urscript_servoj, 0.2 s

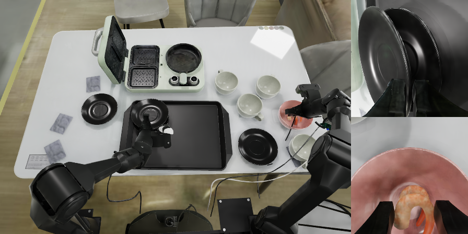R joints -33 117 -86 16 49 -44, 403 -496 63, 31 2 -95, 6 -100 -1, 36. L joints -45 101 -47 83 28 -27, 345 96 64, 70 -1 -72, -72 1 -70, 5. Camera 7 -13 856, 44 1 -90, -1 -100 -1
servoj([-0.5703, 2.0410, -1.4963, 0.2776, 0.8538, -0.7634]) # right
rq_move(145) # right
servoj([-0.7800, 1.7646, -0.8148, 1.4504, 0.4896, -0.4643]) # left
rq_move(239) # left

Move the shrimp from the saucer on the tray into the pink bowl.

servoj([-0.5693, 2.0641, -1.4663, 0.2889, 0.7991, -0.7813]) # right
rq_move(161) # right
servoj([-0.7782, 1.7845, -0.7925, 1.5303, 0.4804, -0.5515]) # left
rq_move(255) # left
